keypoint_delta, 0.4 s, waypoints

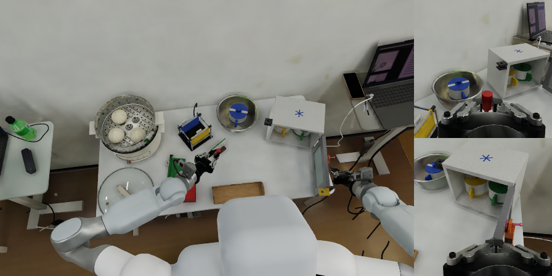R 508 1168 408, -15 74 66, 98 1 22, 0. L 23 1123 475, 56 42 71, 78 0 -62, 18. Camera 1409, -2 90 43, 100 2 0

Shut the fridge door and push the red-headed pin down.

R517553501514504501515503498 L500500499485501512514500489
